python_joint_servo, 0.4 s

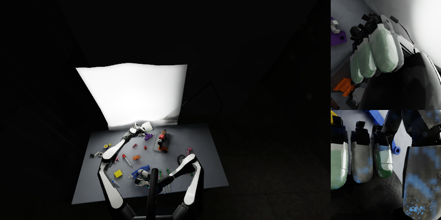R joints -39 -105 41 110 69 0, 244 145 74, 92 38 -1, 1 1 100, 7, tips 44 86 61, 47 57 69, 19 76 -1, 32 72 -13, 47 73 -29. L joints 22 -88 112 105 -27 -9, 593 121 56, 0 1 -100, 61 -79 -1, 68, tips 11 -117 68, 16 -26 77, 9 -76 -4, 27 -74 -14, 44 -77 -30. Camera -43 -41 1200, 63 -2 -78, -2 -100 1
right.servo_j([-0.680, -1.839, 0.713, 1.921, 1.202, 0.001])
right.gripper.move(0.007)
right.move_thumb(0.044, 0.086, 0.061)
right.move_index(0.047, 0.057, 0.069)
right.move_middle(0.019, 0.076, -0.001)
right.move_ring(0.032, 0.072, -0.013)
right.move_little(0.047, 0.073, -0.029)
left.servo_j([0.379, -1.528, 1.948, 1.825, -0.463, -0.159])
left.gripper.move(0.068)
left.move_thumb(0.011, -0.117, 0.068)
left.move_index(0.016, -0.026, 0.077)
left.move_middle(0.009, -0.076, -0.004)
left.move_ring(0.027, -0.074, -0.014)
left.move_little(0.044, -0.077, -0.030)

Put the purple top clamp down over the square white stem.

right.servo_j([-0.571, -1.570, 0.539, 1.921, 1.057, 0.090])
right.gripper.move(0.000)
left.gripper.move(0.065)
left.move_thumb(0.011, -0.118, 0.068)
left.move_index(0.016, -0.025, 0.077)
